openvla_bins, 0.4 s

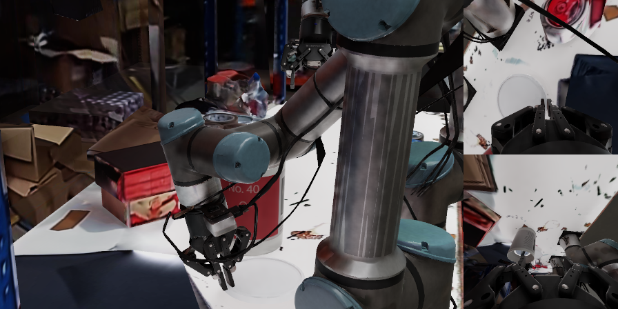R 184 -152 1577, -9 93 -36, 99 5 -14, 87. L -11 224 1233, 23 89 40, -89 36 -27, 10. Camera 670, 0 -94 -33

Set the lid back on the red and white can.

128 128 128 128 128 128 255 128 123 126 128 128 128 0
